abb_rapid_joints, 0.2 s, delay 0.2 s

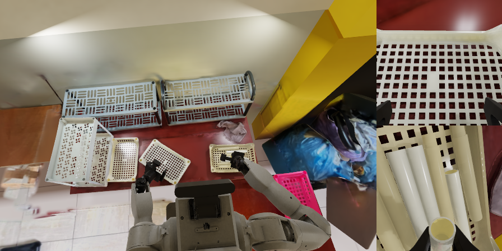R joints 13 -52 22 124 32 -52 48, 397 -263 90, 43 3 -90, 87 -28 41, 19. L joints -31 8 10 -125 -21 35 52, 375 213 104, 59 -45 -67, -60 -80 0, 87. Camera 80 45 1431, 39 -2 -92, -8 -100 -1
T_ROB_R: MoveAbsJ [13.3,-52.1,21.9,124.5,32.3,-51.6,47.7], vmax, fine, tool0;
T_ROB_R: g_MoveTo 19.0;
T_ROB_L: MoveAbsJ [-31.2,7.7,10.0,-125.5,-20.7,35.5,52.4], vmax, fine, tool0;
T_ROB_L: g_MoveTo 86.8;

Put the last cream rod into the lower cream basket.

T_ROB_R: MoveAbsJ [13.3,-52.1,21.9,124.4,32.4,-51.6,47.7], vmax, fine, tool0;
T_ROB_R: g_MoveTo 44.5;
T_ROB_L: MoveAbsJ [-31.1,7.5,10.1,-125.4,-20.6,34.6,52.4], vmax, fine, tool0;
T_ROB_L: g_MoveTo 88.0;
